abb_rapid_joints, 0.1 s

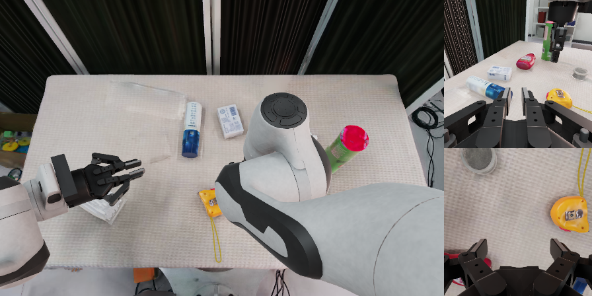R joints 39 1 -15 -146 2 148 137, 417 -68 117, 0 2 -100, -33 94 2, 85. L joints -7 0 35 -160 -86 108 114, 394 219 160, 48 -82 -32, -86 -51 1, 16. Camera 196 10 834, 37 1 -93, 6 -100 1
T_ROB_R: MoveAbsJ [39.0,1.4,-15.4,-146.2,2.2,148.0,137.2], vmax, fine, tool0;
T_ROB_R: g_MoveTo 84.8;
T_ROB_L: MoveAbsJ [-6.9,0.3,34.6,-159.9,-86.2,108.1,113.6], vmax, fine, tool0;
T_ROB_L: g_MoveTo 16.5;

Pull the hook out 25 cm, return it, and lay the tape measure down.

T_ROB_R: MoveAbsJ [38.1,-2.3,-16.5,-147.6,-0.9,145.4,136.9], vmax, fine, tool0;
T_ROB_R: g_MoveTo 85.0;
T_ROB_L: g_MoveTo 16.6;
